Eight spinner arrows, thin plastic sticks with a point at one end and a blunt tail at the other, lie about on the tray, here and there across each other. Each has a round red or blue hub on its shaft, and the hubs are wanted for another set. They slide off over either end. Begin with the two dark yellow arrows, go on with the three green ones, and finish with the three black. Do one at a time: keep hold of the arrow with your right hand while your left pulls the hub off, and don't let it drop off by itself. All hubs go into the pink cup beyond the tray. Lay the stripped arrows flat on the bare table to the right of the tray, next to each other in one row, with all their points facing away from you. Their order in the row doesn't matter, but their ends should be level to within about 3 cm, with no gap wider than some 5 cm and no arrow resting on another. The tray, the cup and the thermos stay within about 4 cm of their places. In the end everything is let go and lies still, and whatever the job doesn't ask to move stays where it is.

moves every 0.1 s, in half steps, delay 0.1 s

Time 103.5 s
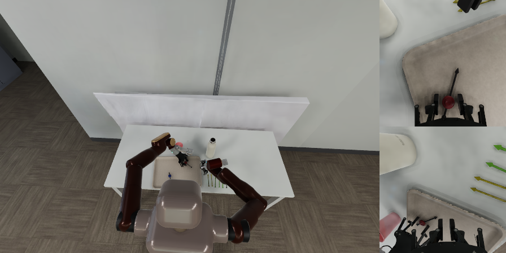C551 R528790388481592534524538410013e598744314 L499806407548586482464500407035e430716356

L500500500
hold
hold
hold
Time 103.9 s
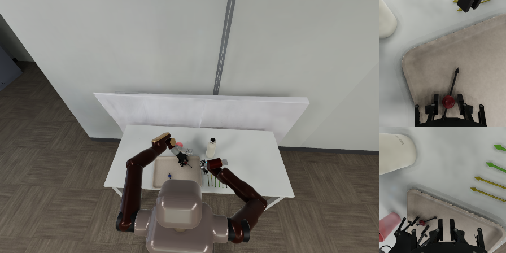C551 R528790388481592534524538410013e598744314 L499806407547586482464500407035e431716357

hold
R496500501500500500516 L500500500500500500475
R490500502500500500516 L500500500500500500475
R480498504500500500510 L500500500500500500484
R476498505 L500500500500500500488
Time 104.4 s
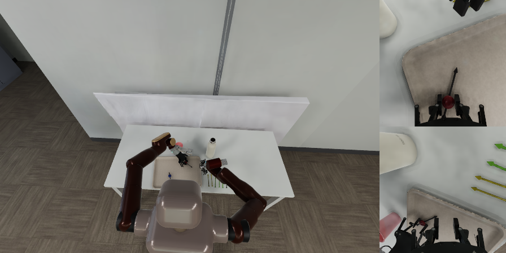C551 R527790388482592534523538410028e597744315 L499806407547586482464500407023e431715357

R473498508 L500490500500500500488
R471500508 L500478500500500500488
R467500509 L494474499500492498490
R463498508 L491474496500482498490
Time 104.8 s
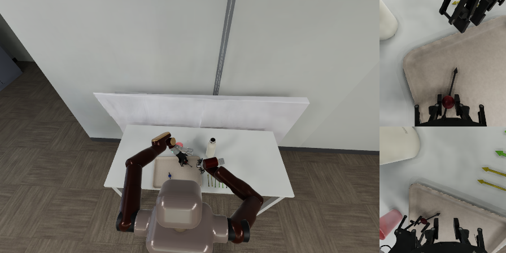C551 R522790390482592534523538410028e594744318 L499804407547587482465500406023e428714357

R459498508 L485478487500472498490
R459498510 L484478481500466498490
R459500510 L474480473500462498490
R459500510 L473480469500462498490
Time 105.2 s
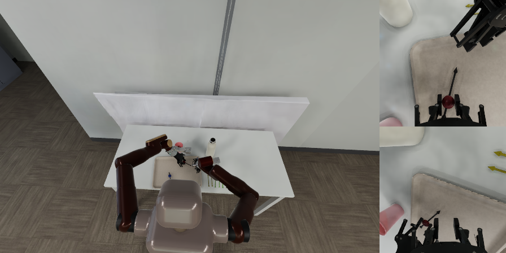C551 R515790391481592534523538410028e589744323 L494801405550587494487500401023e415709354

R461502508 L473482467498464498490
R465502507 L475484468500464498490
R467504507 L476486472500464498490
R469504506 L478488472500464498490
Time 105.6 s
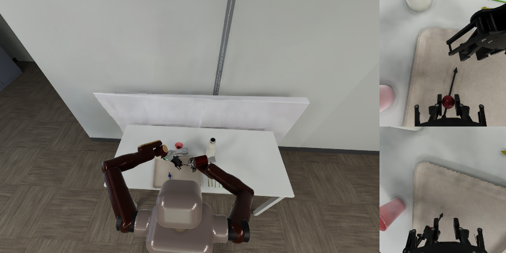C551 R507790393482592534523538410028e582745327 L487798399549587510520500402023e399708346

R472504504 L481490475500464498490
R474506503 L483490477500462498490
R476506505 L487490478500464498490
R478506504 L489492478498466498490
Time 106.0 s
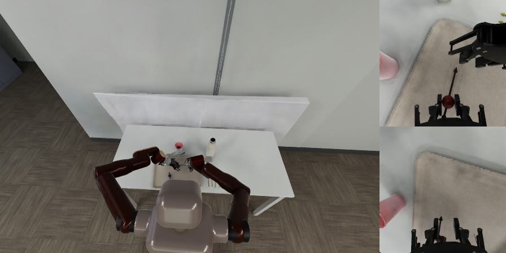C551 R502792394482592534524537410028e578745329 L483796395544586524546501411023e391710339

R478508502 L490490482498478498490
R478510502 L493490485500492498490e484514483
R482510500 L494490491e487512486
R488506500e487512495 L496494493500498500490
